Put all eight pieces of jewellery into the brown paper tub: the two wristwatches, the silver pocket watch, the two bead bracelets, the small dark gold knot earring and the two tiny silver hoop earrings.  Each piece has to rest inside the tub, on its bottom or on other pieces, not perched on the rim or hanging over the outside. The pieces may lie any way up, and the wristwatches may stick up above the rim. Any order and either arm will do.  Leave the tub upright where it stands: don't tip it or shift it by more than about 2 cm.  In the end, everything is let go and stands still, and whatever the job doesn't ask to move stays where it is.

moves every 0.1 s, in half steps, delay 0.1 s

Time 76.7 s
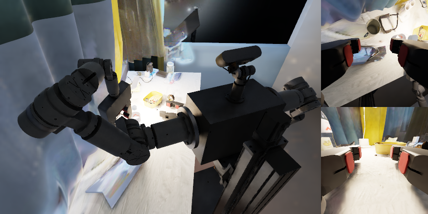C541 R511730515408505538538501593106e676700456 L448685431491595530553479582106e455558333

hold
hold
R506500497
R511500495
R506498499
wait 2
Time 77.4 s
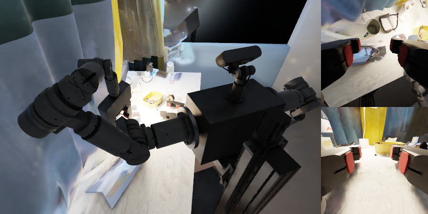C541 R512730515408505538538501593106e676700456 L448685431491595530553479582106e455558333

hold
R487510505500500500460
R475520511500500500460
R473524511
R475524509500498500484
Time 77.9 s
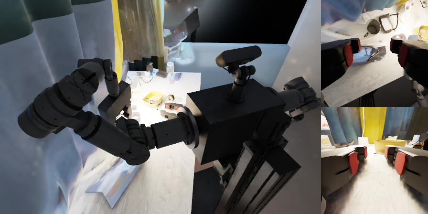C541 R510733517408506538538501592071e673699457 L448685431491595530553479582106e455558333

R485516504500498500488
R494500501500500500517
R490500503
R500500500500500500506
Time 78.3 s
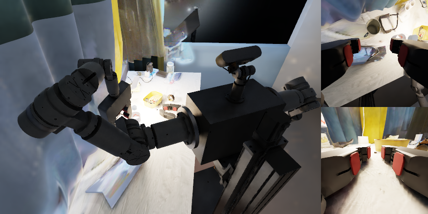C541 R506735518407505537537500593050e668699459 L448685431491595530553479582106e455558333

R500500500500500500509
hold
R498502500500500500507
R500500500500500500505
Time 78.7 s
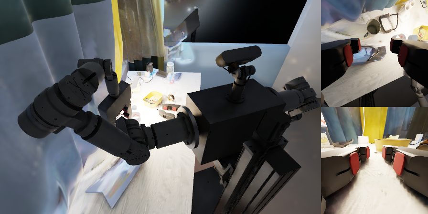C541 R506735518407505537537500593055e668699459 L448685431491595530553479582106e455558333

hold
R500502500500500500512
R500502500500500500507
hold
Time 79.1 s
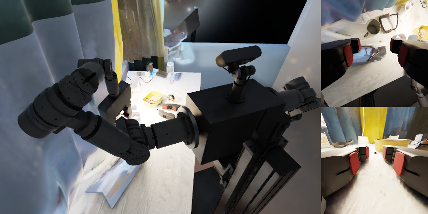C541 R506735518407505537537500593039e668699459 L448685431491595530553479582106e455558333

R500500500500500500513
R500498500
hold
R492500503500500500515
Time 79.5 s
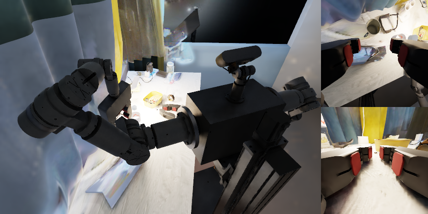C541 R506735518407505537537501593047e667699459 L448685431491595530553479582106e455558333

R485498508
R477498510
R475498511500500500514
R473500511
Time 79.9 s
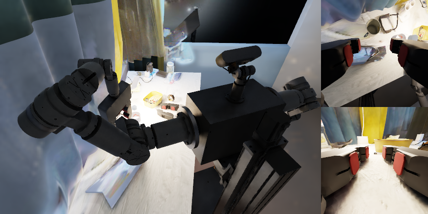C541 R503735519407505537538500593051e664698460 L448685431491595530553479582106e455558333

R473498511500500500508
R477498510500500500510
R479498506
R488504503500500502506
